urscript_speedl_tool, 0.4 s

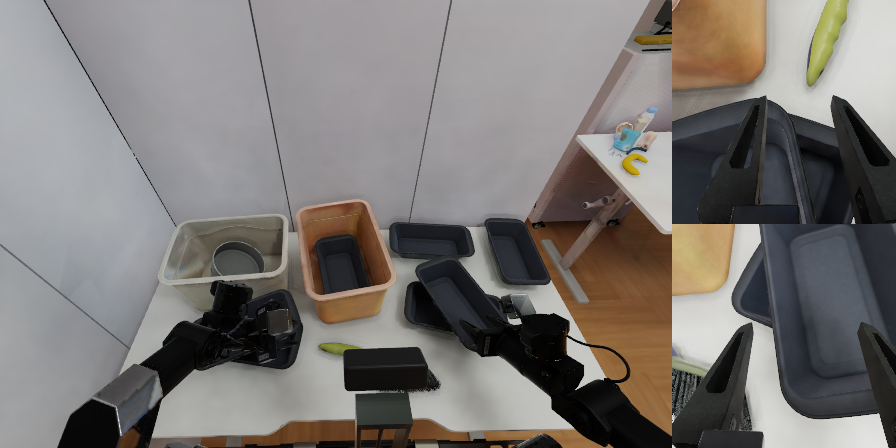R 285 649 320, -28 52 81, 96 21 20, 67. L -117 677 313, 70 65 30, 18 26 -95, 41. Camera 815, -2 72 69, 100 3 0

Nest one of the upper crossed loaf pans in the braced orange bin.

speedl(in_tool([0.053, -0.061, 0.070, 0.11, -0.28, 0.13]), a=5) # right
rq_move(104) # right
speedl(in_tool([-0.062, -0.054, -0.080, 0.01, 0.00, -0.21]), a=5) # left
rq_move(143) # left
